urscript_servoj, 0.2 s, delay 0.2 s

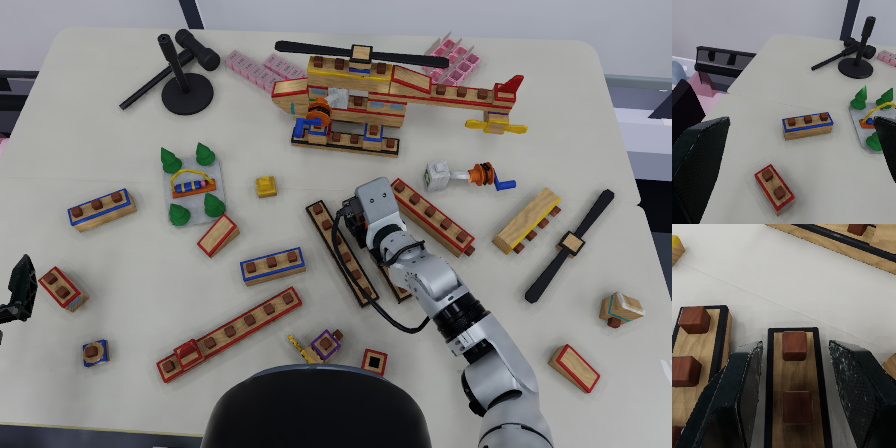R joints -44 -22 34 17 43 32 -10, 404 -36 25, 76 40 -51, 46 -89 -1, 38. L joints 15 46 78 -36 -68 71 -4, 217 376 227, 94 23 -26, 24 -97 0, 82. Camera 63 -5 700, 42 1 -91, 1 -100 0
servoj([-0.7601, -0.3887, 0.5947, 0.2923, 0.7502, 0.5598, -0.1744]) # right
rq_move(138) # right
servoj([0.2698, 0.8064, 1.3593, -0.6347, -1.1943, 1.2459, -0.0710]) # left
rq_move(0) # left

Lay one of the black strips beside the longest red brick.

servoj([-0.7561, -0.3862, 0.6023, 0.3067, 0.7433, 0.5492, -0.1606]) # right
rq_move(255) # right
